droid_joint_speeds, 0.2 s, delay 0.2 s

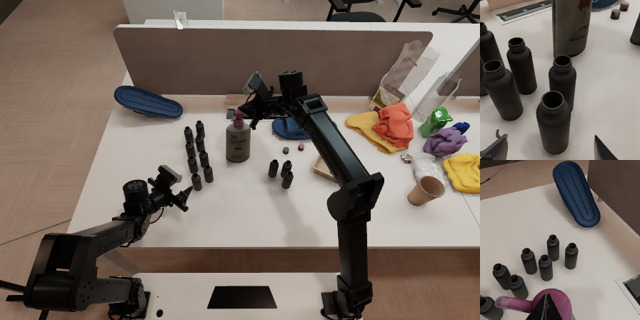R joints 20 125 130 -38 -41 -25, 511 4 276, 36 83 -43, 92 -40 0, 0. L joints -1 79 22 33 33 16, 345 189 95, 72 -59 -36, -63 -78 1, 54. Camera -85 21 863, 57 -2 -82, 0 -100 2

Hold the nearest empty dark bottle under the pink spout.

[0.00, 0.00, 0.00, 0.00, 0.00, 0.00, 1.00, -0.14, 0.63, 0.11, 0.59, -0.14, -0.07, 0.38]
